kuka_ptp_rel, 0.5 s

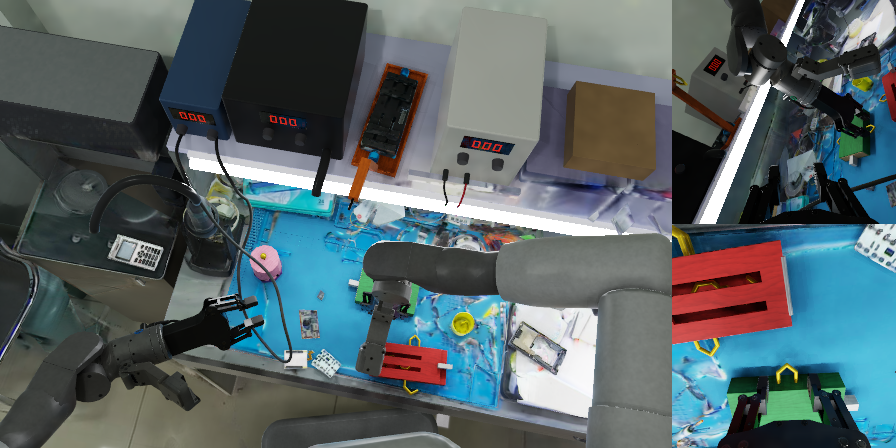R joints 90 19 -126 -90 0 1 53, 364 -67 86, 0 0 -100, 32 95 0, 38. L joints -63 79 106 -100 7 -55 16, 340 155 274, 26 -96 -4, -59 -12 -80, 33. Camera 127 42 1163, 37 -3 -93, -8 -100 0

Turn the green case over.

R: PTP_REL {A1 -2.12, A2 -1.05, A3 -0.63, A4 2.47, A5 -0.56, A6 -0.70, A7 -1.15}
R: GRIP(10.1)
L: GRIP(34.3)
